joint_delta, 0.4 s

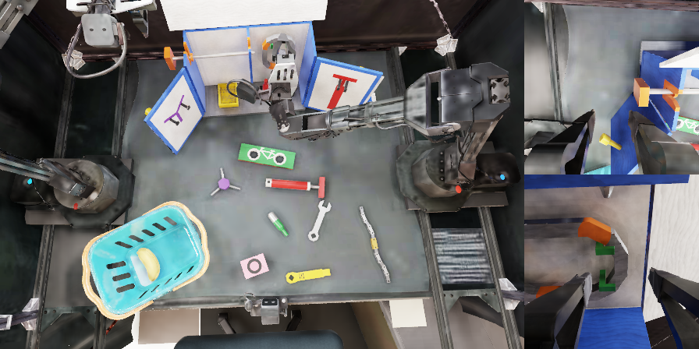R joints -10 24 13 -97 80 38, 291 -51 213, 100 4 -1, 1 0 100, 48. L joints 55 -4 -8 0 101 140, 275 264 293, 0 -1 -100, 4 -100 1, 32. Camera -182 14 814, 25 -1 -97, -5 -100 -1

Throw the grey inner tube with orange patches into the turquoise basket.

R479509484482481500501 L500500500500500500501
